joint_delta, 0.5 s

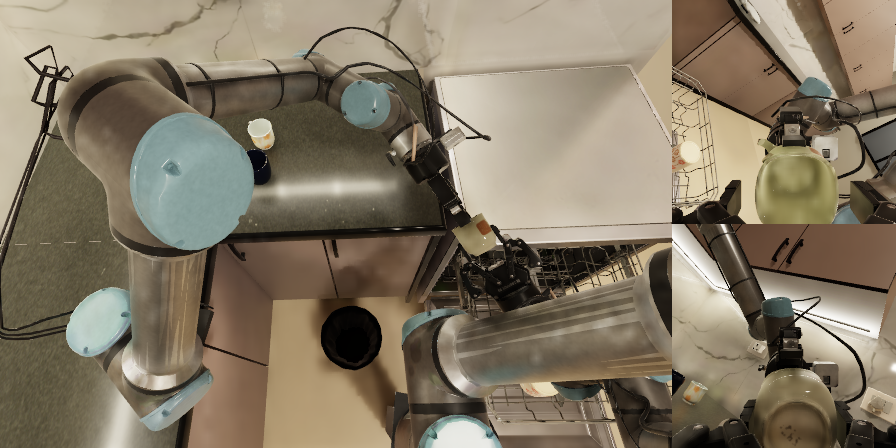R joints 11 -64 139 -44 -34 -56, 367 -277 1029, 60 74 29, 58 -66 48, 63. L joints -121 -124 -87 -107 24 -99, 386 -253 1037, -61 -75 -27, -54 14 83, 88. Camera 33 -155 1662, 40 21 -89, 33 -94 -7

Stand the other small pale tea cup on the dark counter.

R500500500500500500459 L490501488525492482500
